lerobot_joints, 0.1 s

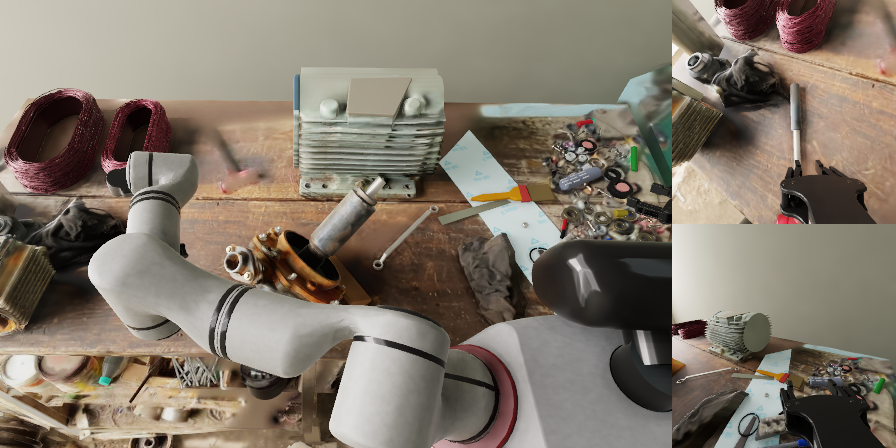R joints -12 71 -91 -101 -61 -31 118, 422 -296 172, 81 47 -35, 51 -86 0, 62. L joints -22 -54 110 56 109 71 -195, 326 629 54, 13 31 -94, 46 -86 -22, 28. Camera -135 280 780, 62 1 -78, 1 -100 0
{"right_j1.pos": -11.6, "right_j2.pos": 70.9, "right_j3.pos": -91.3, "right_j4.pos": -101.5, "right_j5.pos": -60.5, "right_j6.pos": -31.5, "right_j7.pos": 117.8, "right_grip.pos": 99, "left_j1.pos": -22.4, "left_j2.pos": -53.9, "left_j3.pos": 109.8, "left_j4.pos": 55.7, "left_j5.pos": 108.9, "left_j6.pos": 70.6, "left_j7.pos": -194.9, "left_grip.pos": 45}

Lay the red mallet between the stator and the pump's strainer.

{"right_j1.pos": -11.6, "right_j2.pos": 70.9, "right_j3.pos": -91.3, "right_j4.pos": -101.5, "right_j5.pos": -60.5, "right_j6.pos": -31.5, "right_j7.pos": 117.8, "right_grip.pos": 100, "left_j1.pos": -25.0, "left_j2.pos": -55.3, "left_j3.pos": 110.2, "left_j4.pos": 49.7, "left_j5.pos": 108.1, "left_j6.pos": 71.3, "left_j7.pos": -190.8, "left_grip.pos": 44}
